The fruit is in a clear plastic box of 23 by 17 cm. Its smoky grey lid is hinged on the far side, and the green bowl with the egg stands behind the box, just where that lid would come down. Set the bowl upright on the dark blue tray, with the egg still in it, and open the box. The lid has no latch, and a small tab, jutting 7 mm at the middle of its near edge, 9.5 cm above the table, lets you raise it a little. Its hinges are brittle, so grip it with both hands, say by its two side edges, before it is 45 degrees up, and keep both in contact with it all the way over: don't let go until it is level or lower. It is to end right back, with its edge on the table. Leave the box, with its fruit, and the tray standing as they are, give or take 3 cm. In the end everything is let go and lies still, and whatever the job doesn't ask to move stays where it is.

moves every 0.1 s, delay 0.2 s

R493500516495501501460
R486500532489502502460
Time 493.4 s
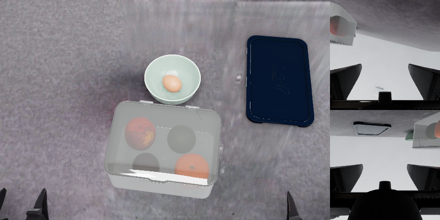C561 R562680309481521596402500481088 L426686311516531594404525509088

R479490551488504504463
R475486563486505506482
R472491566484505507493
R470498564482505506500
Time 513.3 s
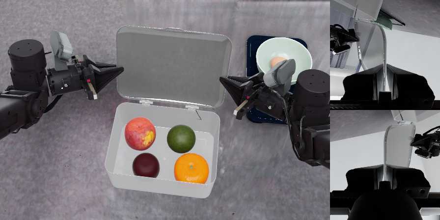C561 R523673368420518557441459430005 L472674374593517534462543582005

R503514516474507510500 L503513516472493497500
R502515514474508509500 L503515514472493498500
R502517512475509509500 L503516512473492498500
R502518510475509508500 L503517510473491498500
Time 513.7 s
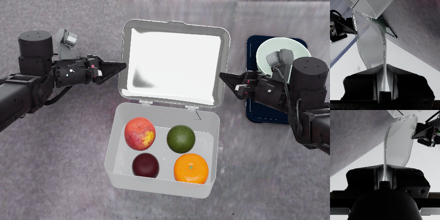C561 R524680373421527555445429456005 L473680380591527533459572555005

R501518508475510508500 L502518508474490499500
R501519506475511508500 L502518506474490499500
R501519503476512508500 L502518504474489499500
R500519501476512507500 L501518502474488499500
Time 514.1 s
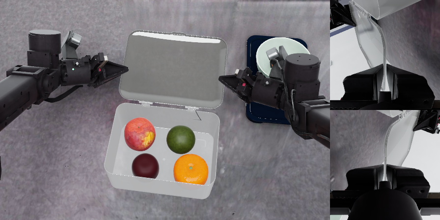C561 R525688376424539553451413493005 L473688382587538531455587519005

R500515500479511506500 L500515500478488499500
R500512499482510505500 L500511499481489499500
R499508499488508504500 L500507501487491499500
R499504500492507503500 L500504502491493499500
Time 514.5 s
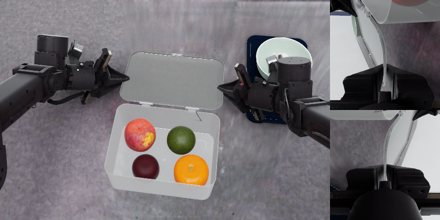C561 R525696375428549550460413529005 L473696381583548529456588481005

R499500502498504502500 L501500504497496500500
R500497504 L501497505
R500495505503500500500 L501495506503500500500
R500495505504499499500 L501495506504500500500
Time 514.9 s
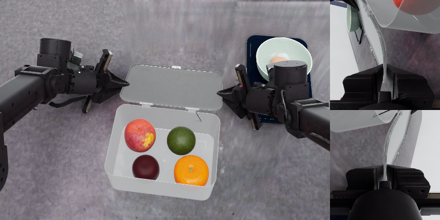C561 R525699373430553549467416543005 L473699379581552528458584466006

R499495505504499499500 L501495506504500500500
R500495505505499499500 L501494506505500500500
R500495504504499499500 L501495506504500500500
R499496503503499500500 L501496505503500500500
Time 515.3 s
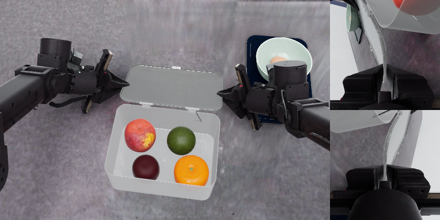C561 R525699373430553548467416543005 L473699379581552528458584465006

R499497502 L501497503
R499498501 L501498502
L501498501
hold
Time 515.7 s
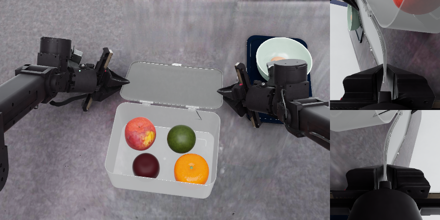C561 R525698374431552550466415541005 L473698380581551529458585467006

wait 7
R499499499500500500539 L500500500500501500539
R499500499500500500539 L500500500500501500539
R502502501500502498526 L499502498500500500525
R505503502500503498507 L498504498499500500506
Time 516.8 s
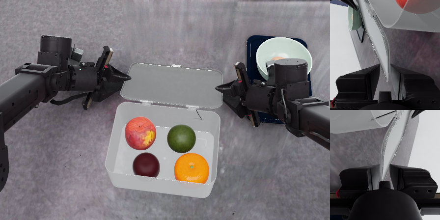C561 R524697374429550549467414539028 L473697381581551529458585469028

R504503501499502498500 L498503499
R503502501
R503501501
R511496499 L491496500
